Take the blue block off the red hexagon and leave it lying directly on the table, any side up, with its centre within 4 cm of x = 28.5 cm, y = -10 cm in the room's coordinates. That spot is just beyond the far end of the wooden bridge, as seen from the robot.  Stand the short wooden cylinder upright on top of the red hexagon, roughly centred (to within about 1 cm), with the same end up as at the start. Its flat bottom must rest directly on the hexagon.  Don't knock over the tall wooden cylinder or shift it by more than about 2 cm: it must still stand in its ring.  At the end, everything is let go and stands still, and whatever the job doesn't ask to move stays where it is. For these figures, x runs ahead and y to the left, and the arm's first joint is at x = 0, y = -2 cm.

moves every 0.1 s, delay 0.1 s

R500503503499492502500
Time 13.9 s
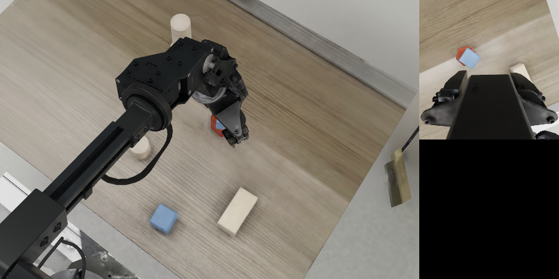C570 R506654312522597503448509585056

R499503507499485502500
R499507510498483503500
R500508512499483503500
R501509514499483503500
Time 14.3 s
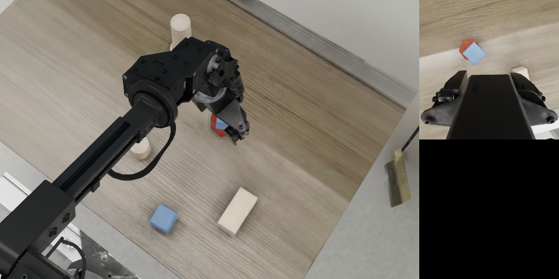C570 R504658313516599502430510571056

R502508515499483503500
R502509515500482503500
R502509514500482503500
R502504510501491501500
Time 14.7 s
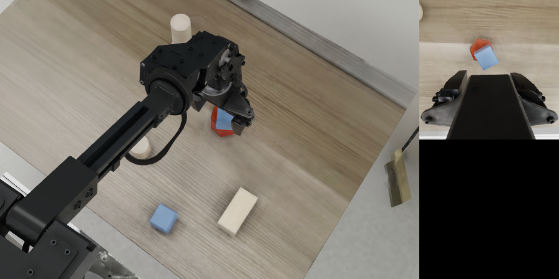C570 R504664317508600501413506549056

R502503508501491501500
R501504509500485502500
R502502508501490500500
R501501507501490501500
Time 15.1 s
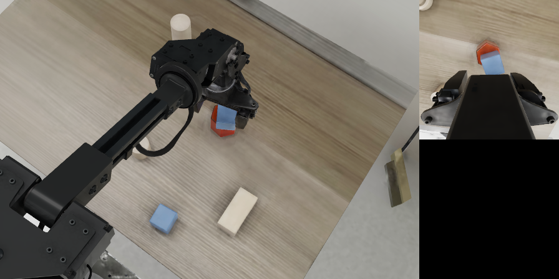C570 R504666319504600500407504537056

R500501507500485502500
R500501506499483503500
R501500504498483503500
R504497502500491501500
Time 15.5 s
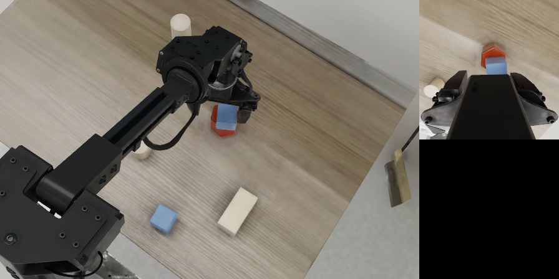C570 R503668320500600498401500513056

R506495501
R507494501
R505494502
R503495503
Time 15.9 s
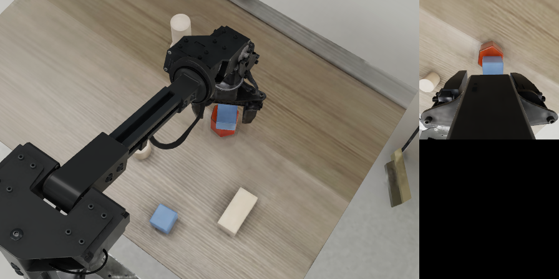C570 R505667319499600498401500511056

R502495503
R501496503
R501496503
R501496503
R501496503
R501496503
R501496503
R501496503
R501496503
R501497502
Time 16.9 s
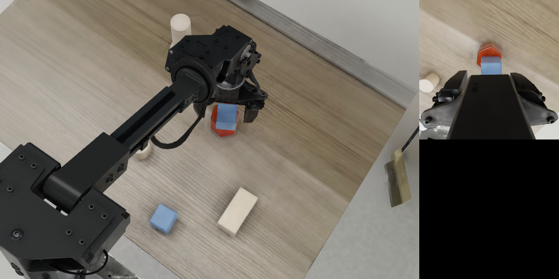C570 R506667320500600498401500511056

R500498501
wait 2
R501508501500501500500
R502518502
R501522501
R500522500
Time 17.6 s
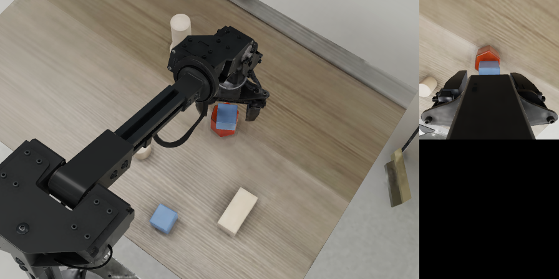C570 R507671322501600500401501511056

R499513498500501501460
R499504498500501501460
R499501498500501500460
R500502498499501500473
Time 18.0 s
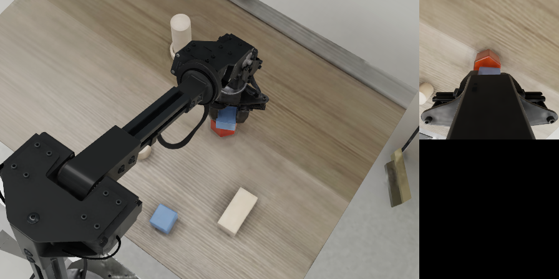C570 R506673321500600500401500512028

R500502498499501500473
R500502498500500500473
R500497499
R499491498
R500484499
R500480499
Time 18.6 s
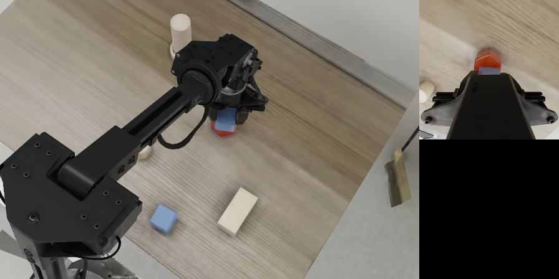C570 R506671320498600497401498512028

R501487501
R502498501
R501504500
R500503500
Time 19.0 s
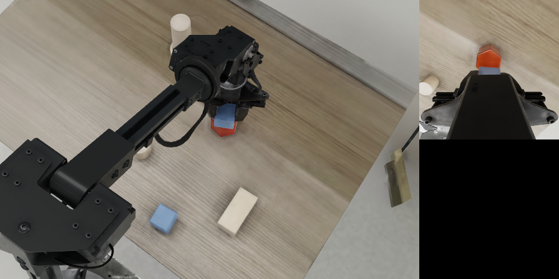C570 R506669320498600498401499512028

hold
hold
hold
hold
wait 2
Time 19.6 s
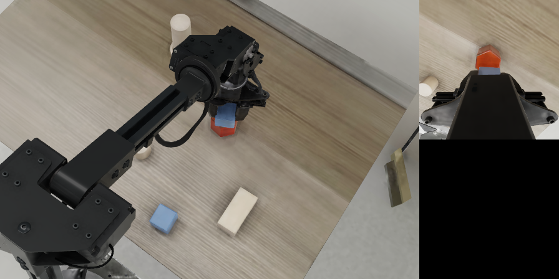C570 R506669321499600499401499512028

R508500490500505500490
R515500480500510500490
R519509473499512500490
R520515472500511500490
R518518472499509500490
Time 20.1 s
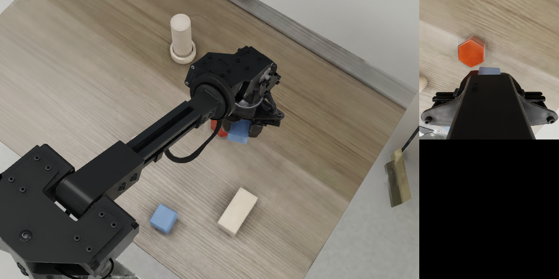C570 R513672313499600500403500525028

R516519474499510501490
R513519478499509501490
R510517482499508501490
R505511489499504501490
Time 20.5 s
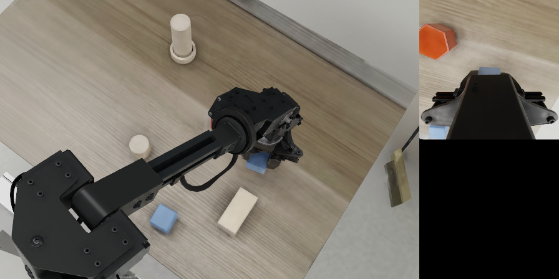C570 R519677305500600500407500536028

R503510492499505501490
R503511492499507501490
R503512491499507501490
R502509492499505501490
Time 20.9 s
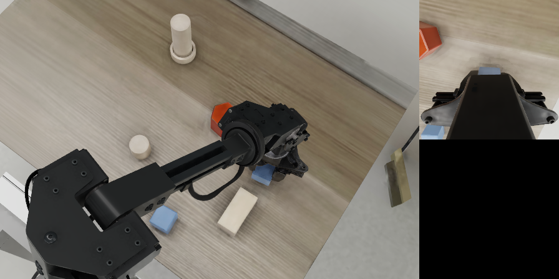C570 R521680303501600500410500543028

R501508494499503501490
R500509495
R500509495
R498505497
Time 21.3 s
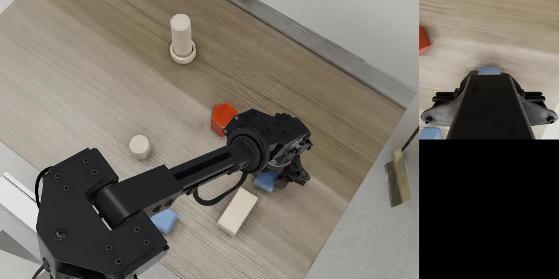C570 R522683301500600500411500545027

R496501500
R496501500499500501529
R497502499499500501529
R497501499499500501524
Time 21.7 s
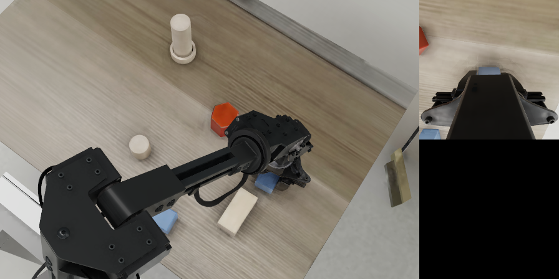C570 R522683301500600500411500546052

R497501499499500501505
R497501499
R497502499
R497502499
R497501499
R498501499
R497502499
R497501499
R497501499
R497502498
R498501499
R497501499
R497501499
R497502499
R497502499
R498501499
R497501499
R497501499
R497502498
R497501499
R497501499
R497501499
R498502499
R497502498
R497501499
R497501499
R497502498
R498502499
R497501499
R497489499
R497476499499498501500
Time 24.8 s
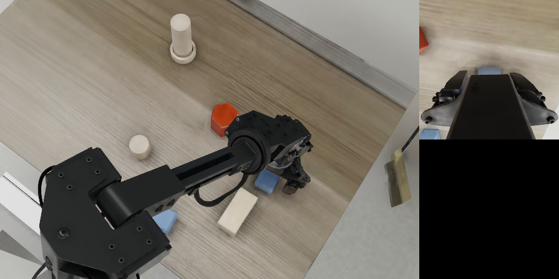C570 R521683301499600500411500546055

R484476503
R473480508500498499500
R464484509500497500500
R473492505499496501500
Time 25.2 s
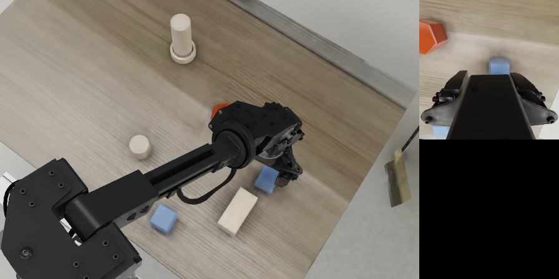C570 R514674303501600500411500545055

R473495504499497501500
R466497505
R459496507498497501500
R472498505498496501500
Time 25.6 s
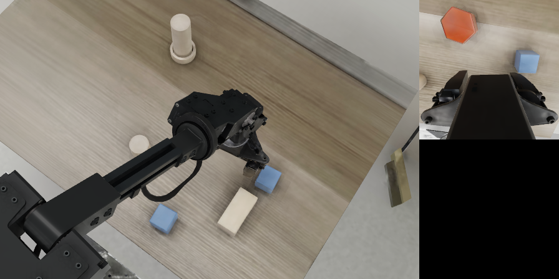C570 R503673306500600500410500544055

R472499505499496501500
R465500504
R459500506499497501500
R472500505499496500500
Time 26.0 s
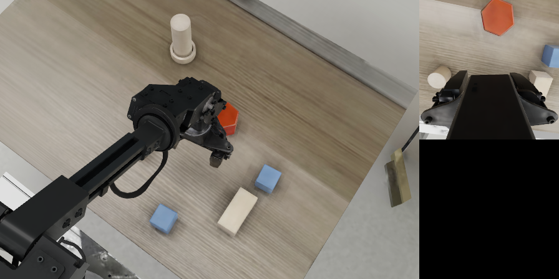C570 R492672309500600500409500543055

R473502504499496501500
R472503503
R472503504499497500500
R481502502499497500500
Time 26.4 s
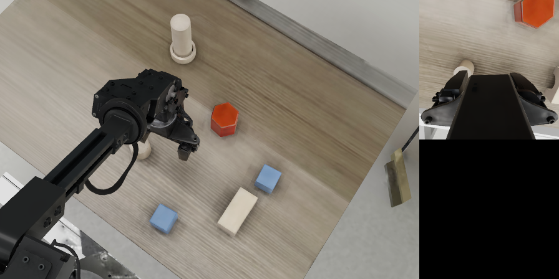C570 R483673311499600499409500541055

R485503502500497500500
R486504501
R486504501499497500500
R488504500
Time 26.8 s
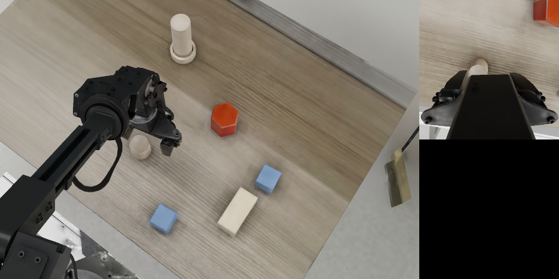C570 R478674312500600499407500538055

R492503500
R494504499
R494506499
R493507498
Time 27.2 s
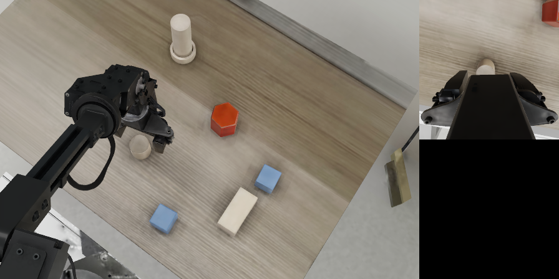C570 R476674313500600500407500538055

R496504498
R500502497
R501501497
R499502497
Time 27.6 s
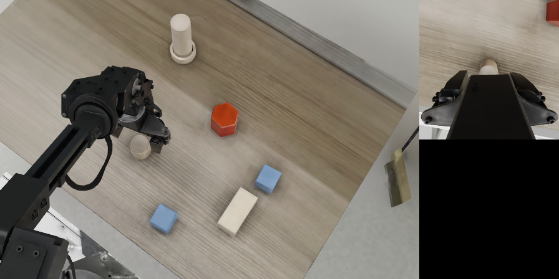C570 R475675313500600500407500537055

R499501498
R499501498
R499502498
R499502498
R499501498
R499501498
R499502498
R498502498
R499501497
R499501497
R499502498
R499501498
R499501497
R499502498
R499501498
R499501498
R499502498
R499502498
R499501497
R499501497
R499501498
R498501498
R499502498
R498514495
R497525492
R497528492
R498526495
R499515496498500501460
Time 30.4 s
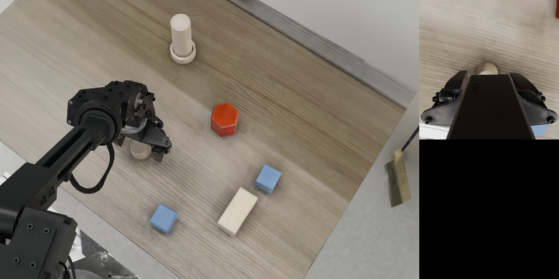C570 R475683312501600501407500538055

R498504495498500501460
R498500497499499500460
R498501497499499500472
R498502497498500500472
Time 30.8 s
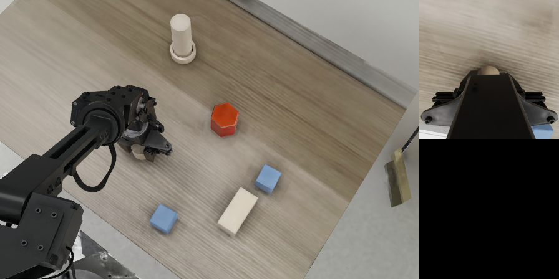C570 R475685312500600500407500538028

R499501497498499500472
R499493497
R499485498
R499478498
R499473499
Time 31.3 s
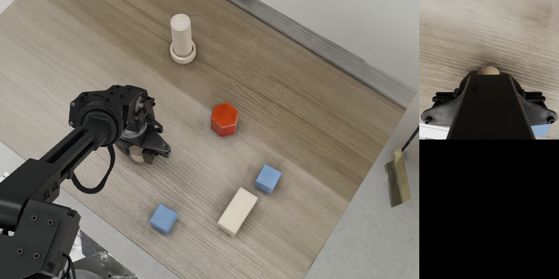C570 R474682309499600497407500538028

R500484502
R500498503
R500504500
R500502500
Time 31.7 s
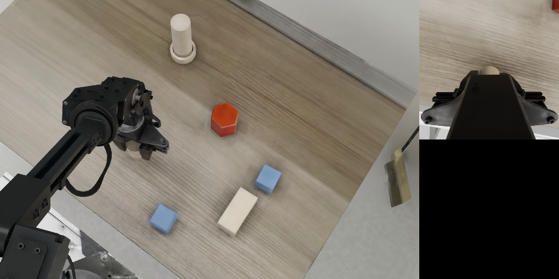C570 R475678310499600498407500538028

R500501500
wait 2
R509497504
R519493508
R528490512
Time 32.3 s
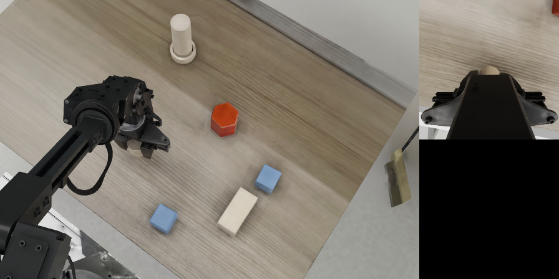C570 R479676313500600499407500536028

R534489512
R531490510
R531491509
R533492510
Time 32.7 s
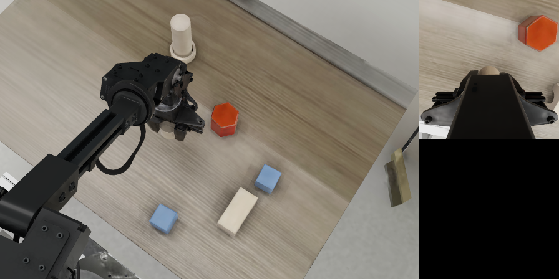C570 R491672318499600500407499536028

R531493510
R528497509
R525500508
R522501506
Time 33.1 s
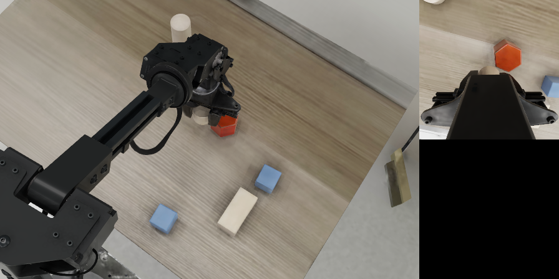C570 R500671322499600500407499536028

R513500502
R510503501
R509506502
R509506502
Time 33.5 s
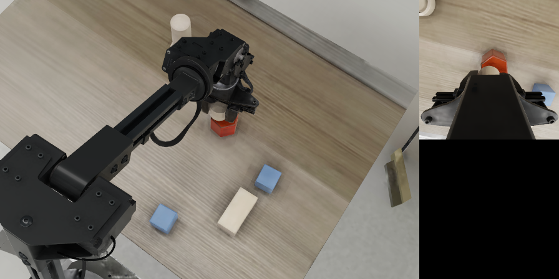C570 R504673323499600500407499537028

R507504501
R505504501
R504505500
R504505500
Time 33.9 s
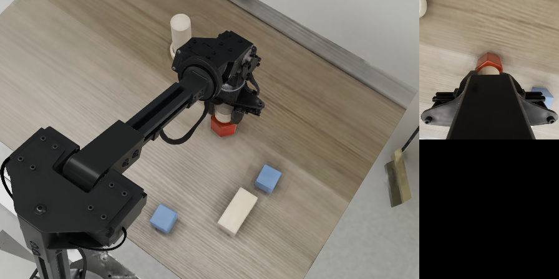C570 R506675323498600498407499537028

R500501501
R498499501
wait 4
R500501500500500500528
R500501500500500500528
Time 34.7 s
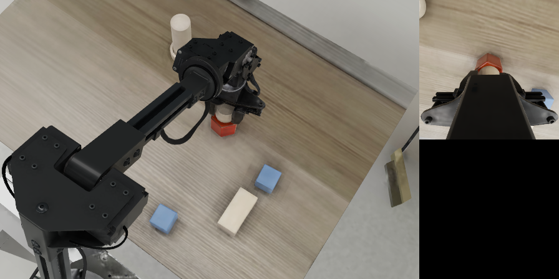C570 R506675323498600499407499537032

R500500500500500500523
R500500500500500500505
hold
hold
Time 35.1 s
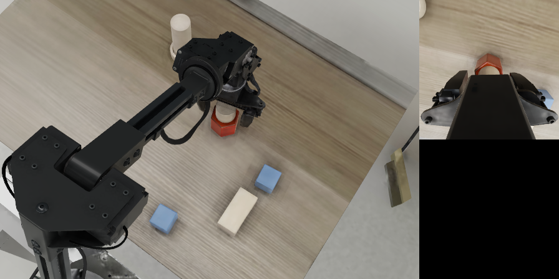C570 R506675323498600499407499537055

hold
R500498500
R500497499
R500487500
R500477500
R500469500
R501462501
R501467501
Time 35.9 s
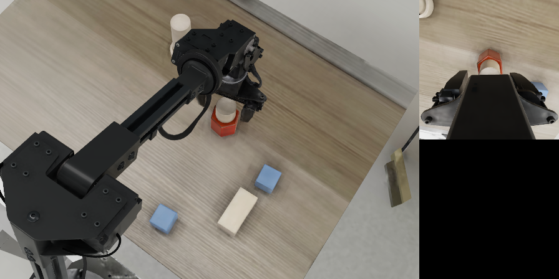C570 R506666323497600498407498537055

R501474501
R500488500
R500498500
R500502500
